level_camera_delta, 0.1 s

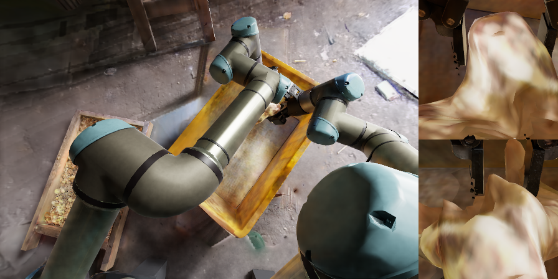R 218 762 310, -40 90 15, 56 11 82, 60. L 153 748 363, 27 91 -31, -56 -11 -82, 31. Camera 967, -6 96 26, 100 6 0

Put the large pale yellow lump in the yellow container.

R500502500500501500499 L504501500500501499499
